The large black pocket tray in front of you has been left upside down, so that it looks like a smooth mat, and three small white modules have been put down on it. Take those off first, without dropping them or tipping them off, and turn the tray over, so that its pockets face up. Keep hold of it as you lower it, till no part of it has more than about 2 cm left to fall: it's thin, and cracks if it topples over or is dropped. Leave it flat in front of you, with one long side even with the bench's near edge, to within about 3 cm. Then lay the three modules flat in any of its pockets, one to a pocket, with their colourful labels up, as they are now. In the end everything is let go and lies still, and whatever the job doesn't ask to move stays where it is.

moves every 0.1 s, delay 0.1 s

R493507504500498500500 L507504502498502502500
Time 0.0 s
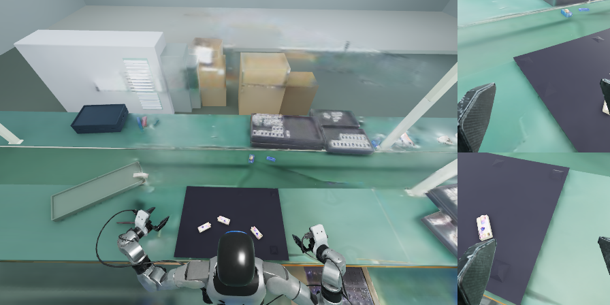C550 R578713314470558576594505533083e584711249 L424718335551530581586495448082e428725270

R487513508499495500500 L514509504496504503500
R474524513498490500500 L531519507492509508500
R466533516496488499500e501508506 L542526509489512510500e498493498
R456538519495485498500e503505510 L554532508485517514500e496487501
R449539520494484498500 L559536505482520515500
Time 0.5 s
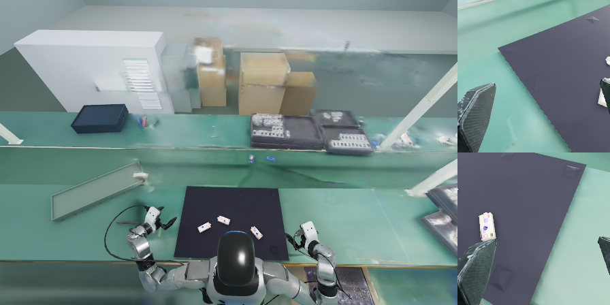C550 R569724319463561570590505543083e585714253 L436727338555547569579498438082e427723271

R446538518494484497464 L559536501483520517464
R446537514494485496464 L555536496483519518464
R450535508494488496478 L548533491485517517478
R453532504495490496495e507488526 L541531488487514515500
R461526500496493497500e505487522 L532527485490511512500
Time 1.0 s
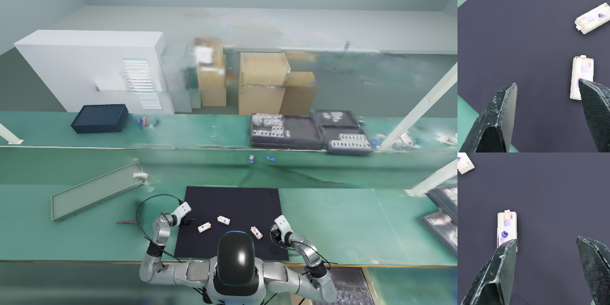C550 R548739326456569557581502559047e588713264 L459740337555574539557500418047e425716278

R466521499497495497500 L526523484491509511500
R473515498499497499500 L518518486493506509500
R478512497499498499500 L514514487495505508500
R484509496499499499500 L507509492497502505500
R486506497 L503504497
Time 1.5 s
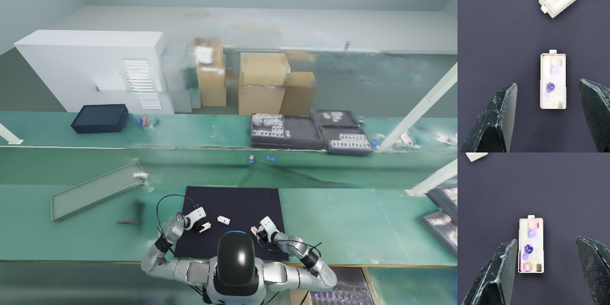C550 R537746326457572554578500562047e589710271 L468748331548584525548499412047e426714283

R491504496
R495501498 L500498502
R496498499 L500497503
R497497500 L500497503
R497497500 L499498502
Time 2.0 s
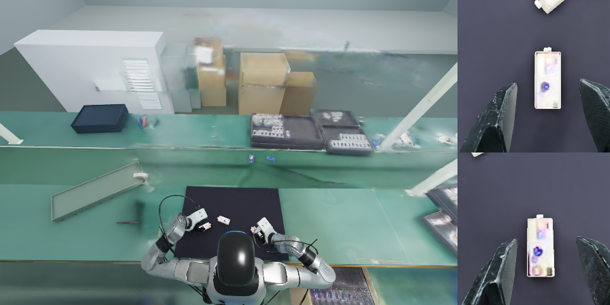C550 R536748325457573553578500562047e589711273 L468748330547585525548499412047e426714284

R497497500
R497497500
R498498501 L500499501
R499498501
R500499500
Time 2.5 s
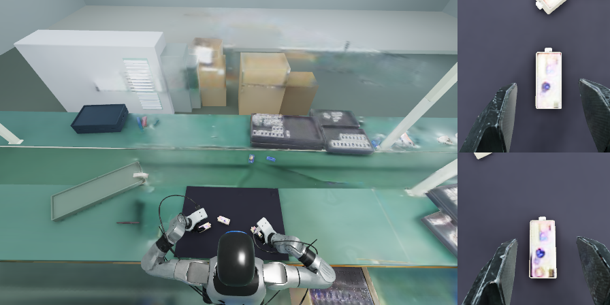C550 R535747325456572554578500563047e589710273 L468748330547585525548499412047e426714284

hold
hold
hold
hold
R501509499 L503508498
R502517499 L505515497
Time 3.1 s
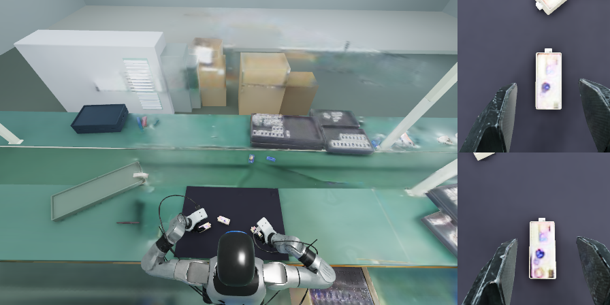C550 R535747325456572553578501563047e589712273 L468749330548584525548499412047e426715284

R502522500 L504520497
R503522500 L502520498
R503518500 L501517499
R503515500 L500514500
R502509500 L500509500
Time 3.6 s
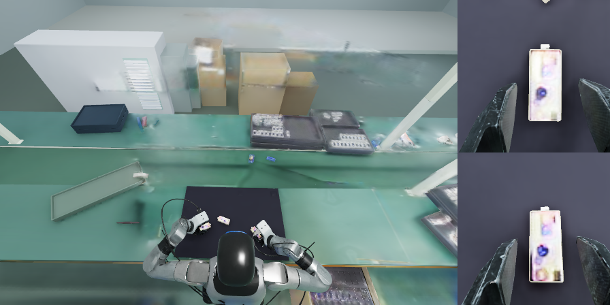C550 R535755325456572554578501563047e588717271 L470756329548584525549499413047e427719282

R501504500 L500504500
R500501500500500499470 L499502500500500500470
R500501500500500499470 L499502500500500500470
R500501499500500499483 L499501500500500500483
R500502498499500500491 L500500501500500501491
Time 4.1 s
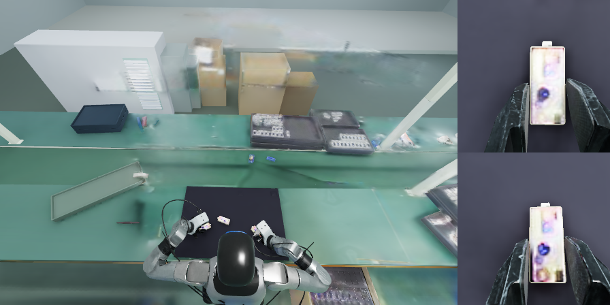C550 R536756325457572554578500563027e587718271 L470757329548584525548499412027e427719282

R500502499499500500491 L500500500500500501491
R500501499500500500491 L500501499500500501491
L500501499
L500501499
hold
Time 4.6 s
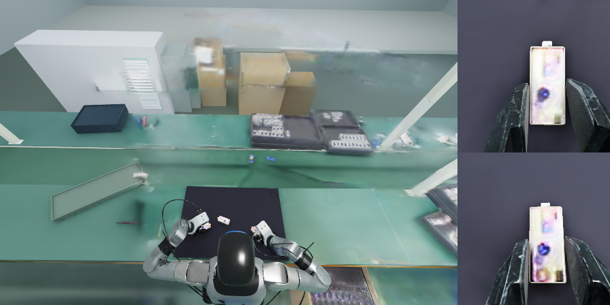C550 R536756325457572554578500562027e587718270 L469757330547584526548499413027e427719282

hold
hold
hold
R505491503 L494492502498501499490
R510482507500499501490 L488484505497502499490
R523475514 L475475511497502498490
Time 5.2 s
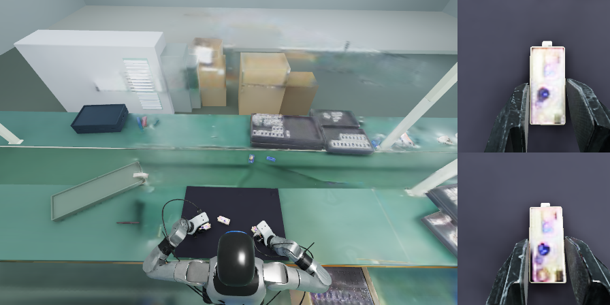C550 R537755325457573553577500563027e588716270 L468756329547585522547497412027e426717282

R533471520 L467470516499502498490
R547474524502503502490 L454474519
R558477527503505500490 L447479519501499499490
R568484526504507498490 L442488518502498500490
R572488525505508497490 L441494515503497501490
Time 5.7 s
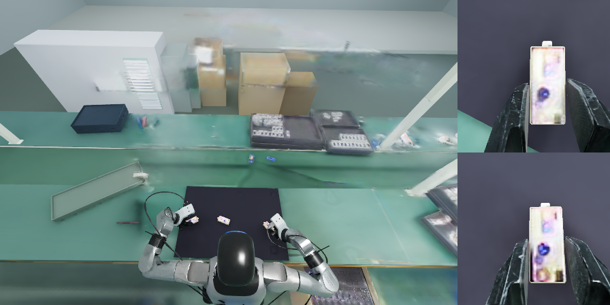C550 R557748331457575551580506560027e589709267 L449747336549585520547494412027e425710282

R574493522505508497490 L444503510504497501490
R574495519505507496490 L449507507504498501490e501501506
R569501513505506497490 L458512504504498501490e502502507
R563506509505505497490 L465517501503498501490
R552510505504503498490 L475520499
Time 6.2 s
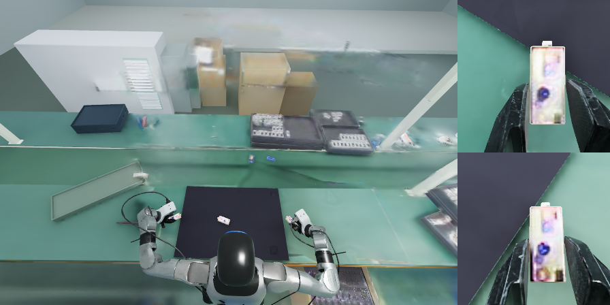C550 R586749337463573558586503551027e589709267 L428752339547584526550498414027e426711285

R544515502503502498490 L480520500
R533516499502502498490 L486517499
R527515498 L490515499
R519510499 L495509500
R515507501 L497504501e500496502
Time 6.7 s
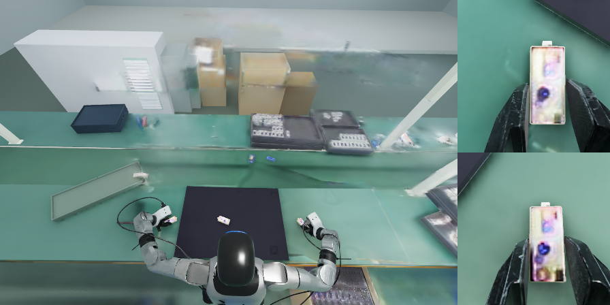C550 R599758336465572560587502549027e589714272 L423760338547584526550499414027e427716287

R509503501 L499502501501500500520e499494501
R506500502 L500502500500499499520
R504500501501500499521 L500501500500499499513
R504499502501501499521
R503498502501501499513
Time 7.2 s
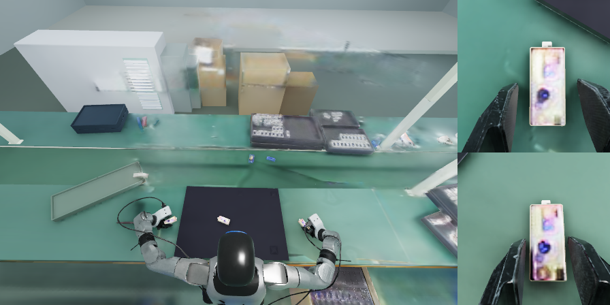C550 R601759336464572560587502550045e588715273 L423760338547584526549500413045e427715288

R503498502
R503498502
R503498502
R502498502
R502498501
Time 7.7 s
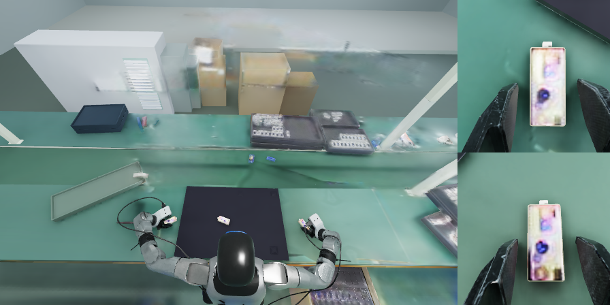C550 R601759336466572560587501549046e588716273 L423760338547584526549500413045e427715288

R501498501
R500498501
hold
R500498501
hold
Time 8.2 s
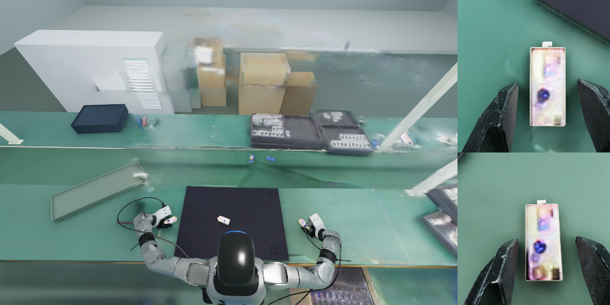C550 R601759336466572560587501548046e588715273 L423760338547584526549500413045e427714288

hold
L504490502501502501500
L510479504501504501500
L528473507501511501500
L543470510502517502500
L559479508501523503500
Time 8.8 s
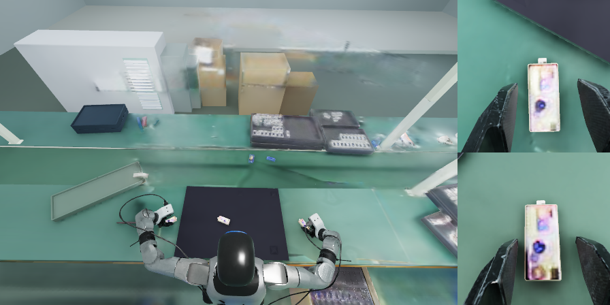C550 R602759336466572560587501549046e588715273 L428755340547585523544501410045e427712288

L567488505500526504500
L572494502499527505500
L573496500499527505500
L571496496499526507500e513500530
L568495494499525508500e518498534
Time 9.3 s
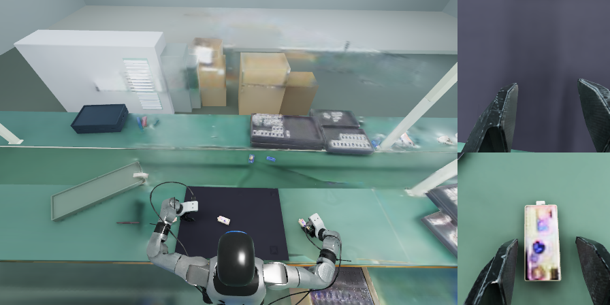C550 R602759336466572560587500549046e588715274 L459750343549587504505502400045e430712295

L562496492499522508500
L558498491499519507500
L548496493500515507500
L542495495501513506500
L533497498501511505500e521487521
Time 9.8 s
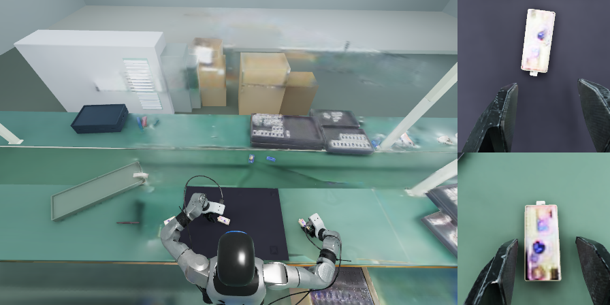C550 R602759336466572560587500549046e588715274 L488749340538591488472499404045e440712310

L527499499502509503500e518486516
L515499499500505501500
L508500499
L503496502
L504494502
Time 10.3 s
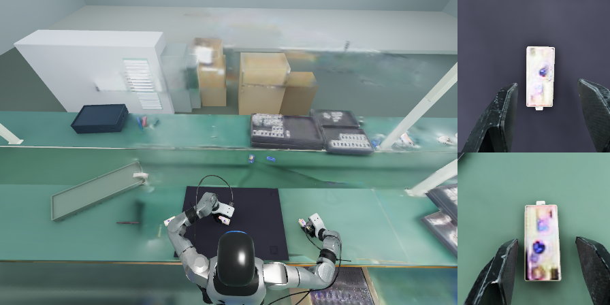C550 R602759336466572560587500549046e588715274 L493750338533593484465497407045e445710315

L504493502503501499500
L504493502503501499500
L503495502
L502496501
L501497501
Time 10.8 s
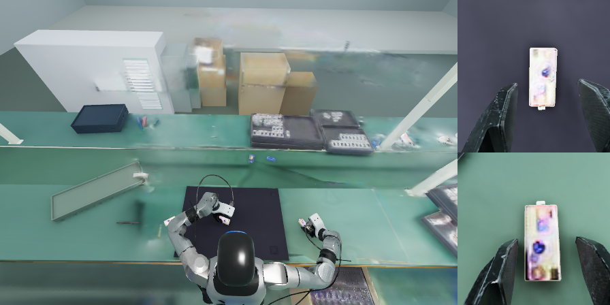C550 R602759336466572560587500549046e588715274 L494749339534593486464499407045e445710315

L501498500
hold
hold
hold
hold
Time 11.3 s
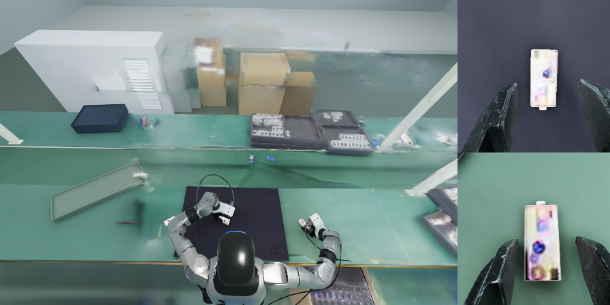C550 R602759336466572560587500549046e588715274 L494748339534593486464499407045e445710315

L500503501
L499506501
L499515501
L499523500499501500500e499503499
L499523500e499501499
L498521499
L498513499
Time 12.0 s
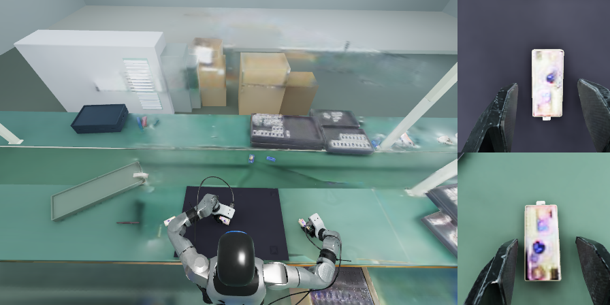C550 R602759336466572560587500549046e588715274 L495755339535593486462500407045e445711315

L498508499
L499504499499500501471
L499504499499499501471
L498503499499499501484
L498503499499499501491
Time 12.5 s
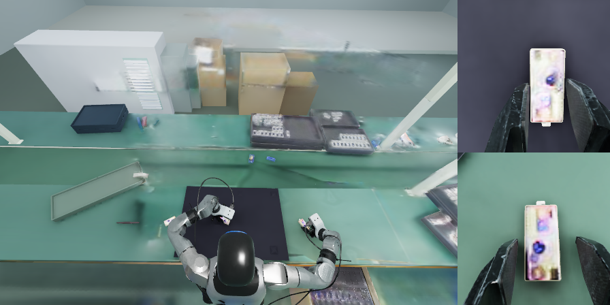C550 R602759336466572560587500549046e588715274 L495756339535593486462500407027e445711315

L498503500499499501491
L498503500500499501491
L499502499
L499502499
L499502499
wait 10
L492491498498500500490
L485480498
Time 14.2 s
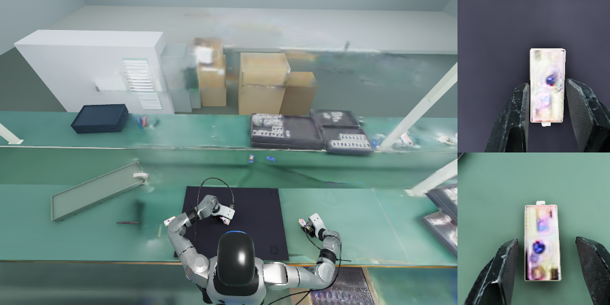C550 R602759336466572560587500549046e588715274 L494756339534593486464500407027e443710313

L467475495498500500490
L458472493500500498490
L446480490501499497490
L442487487502499496490
L439492486504497496490e475483455
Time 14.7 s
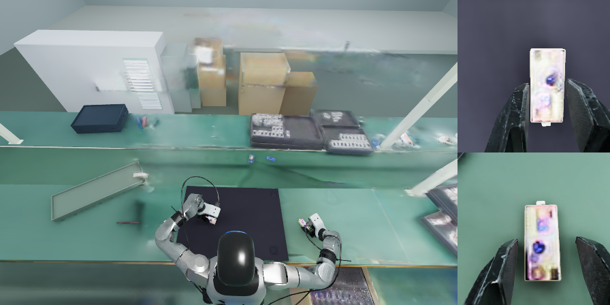C550 R602759336466572560587500549046e588715274 L474750337533593486470496405027e435705304

L439492487505496495490e482482458
L439494484504494495490
L438498481503493495490
L439498480503492498490
L440499478502491500490
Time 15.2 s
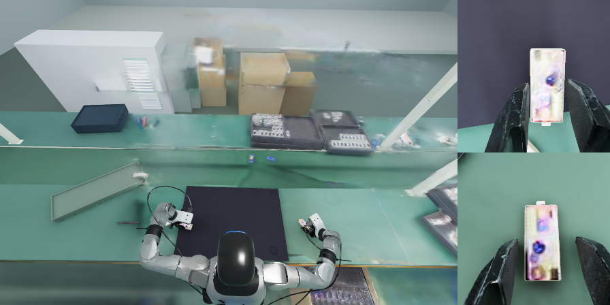C550 R602759336466572560587500549046e588715274 L441749327538592493484499401027e427698286

L447504478501491501490
L453509478501491501490
L464513482501493501490
L471515485502494501490
L481515490502496500490
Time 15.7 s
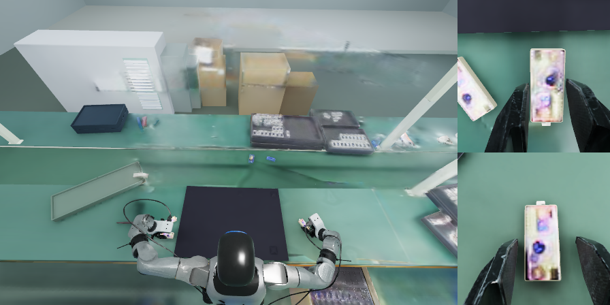C550 R602759336466572560587500549046e588715274 L422755318537593497496498400027e426699283

L486514492502496500490
L491508496502497500490
L494504498
L497501499501499500521
L497501499500499500521
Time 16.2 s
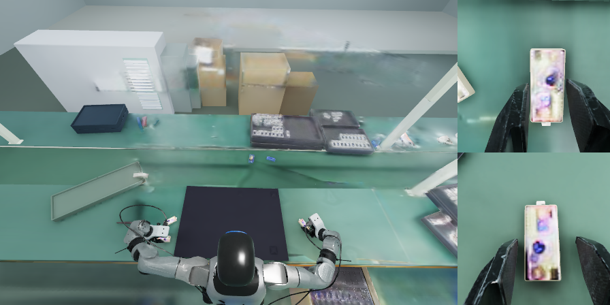C550 R602759336466572560587500549046e588715274 L419759316537593499498500400033e426701284

L498500499500499500513
L497499498
L497499498
L497499498
L497498499
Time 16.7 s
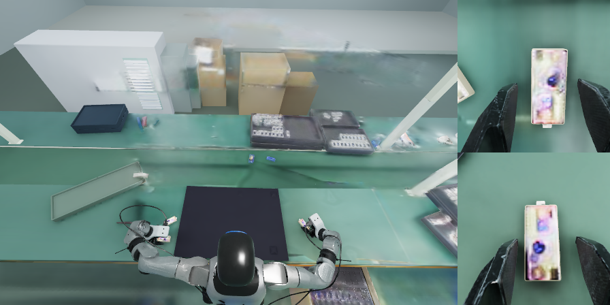C550 R602759336466572560587500549046e588715274 L419759316538593500499500400046e426702284

L499499499
hold
hold
hold
hold
R497490499500497499500 L503491503506501497537
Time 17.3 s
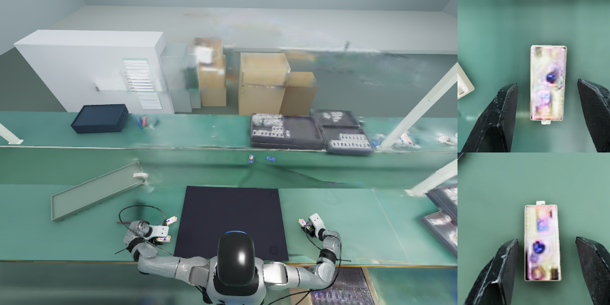C550 R602759336466572560587500549046e588714273 L419759316537593500499500400046e426701283

R493480498500493497500 L506482506511501494537
R480476494499488496500 L510475514522499489522
R467476493498484498500 L514472521529497486500
R453483490497481500500 L514472527536494484500
R446487488497480501500 L514473532539492483500
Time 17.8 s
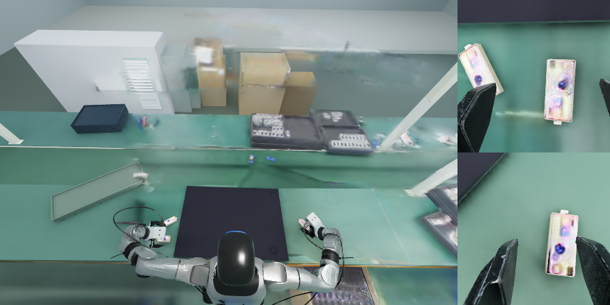C550 R593751332460577549576498565046e589708269 L422751321550582528505530405082e426700281

R447493486497481501492 L511478530538490485500
R450494487498483501492 L508481528536489486500
R458498488499486500495 L506486521530491489500
R464502488499488499500 L505488518527492491500
R474507490500491498500 L503490513523493493500
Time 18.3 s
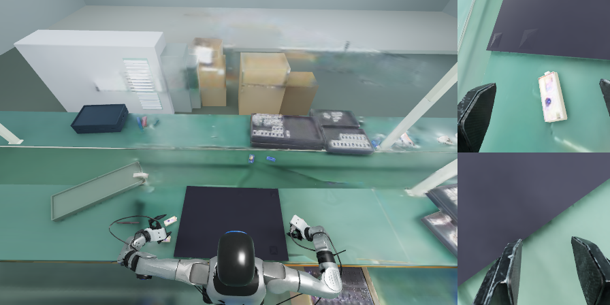C550 R574751325450580534559502581038e589703265 L426744332555549568527566430082e425704280

R482511490500493497500 L503491511521493494500
R491509494500497498500 L503485513523494495500
R496506496 L503485511522495496500
R500503498 L501489505520495497500
R501503499 L500491500518495498500
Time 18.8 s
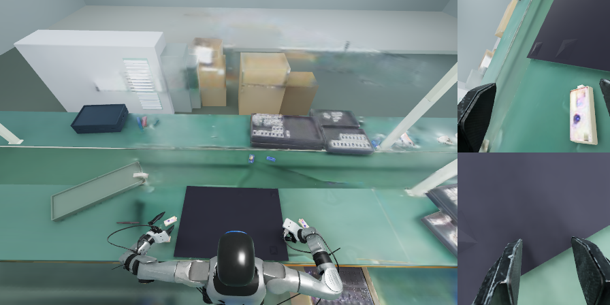C550 R568753323450581530551500586038e589702264 L427741336548518586542582460082e425709277

R501502499 L499490495517496501500
R501502499 L500489491517497503500
L501489484516500506500
L502489480515502509500
L503491474511506513500
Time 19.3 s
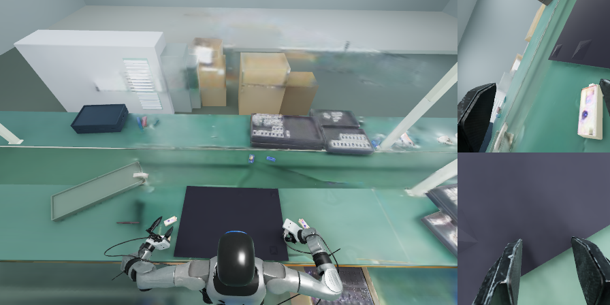C550 R568754322449581530552501585038e589703264 L425739329543503590538590479082e425709270

L504493469509508516500
L506496462506511521500
L507498457505513524500
L509499457504515525500e508489465
L510501459503515525500e510492463
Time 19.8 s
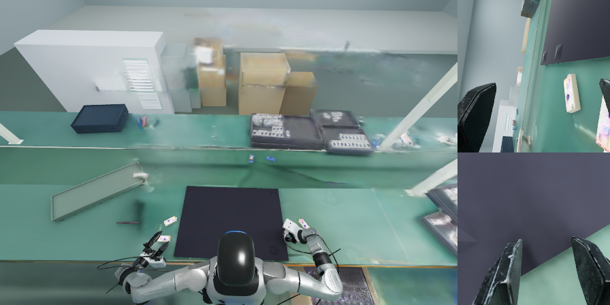C550 R568754322449581530552501585038e589703264 L427739311554514583507598480082e426702260

L511507462498513523500
L513511465495511521500
L513511478495506514500
L512511487495501508500
L507507495497500504500
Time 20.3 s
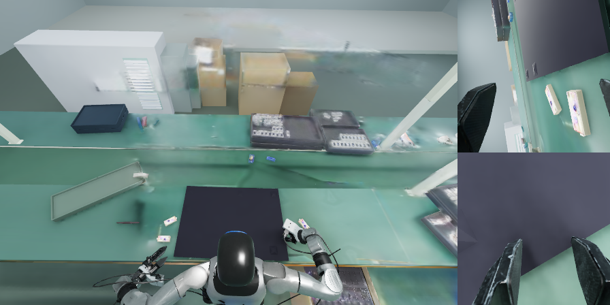C550 R568754322449581530552501585038e589703264 L431744298558533574479594474082e430699248

L503502497
L500500498
L499499498
L498499497
L499499497
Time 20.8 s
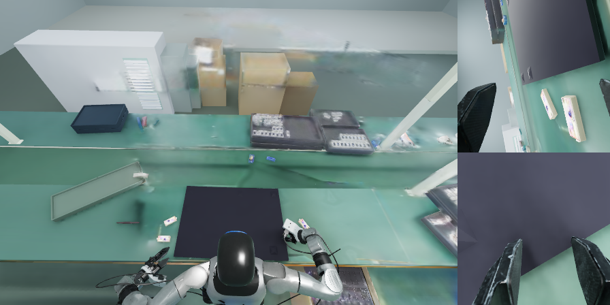C550 R568754322449581530552501585038e589703264 L432744298558535574478594473082e431699247

L499500498
hold
hold
hold
R500506500
R500512500
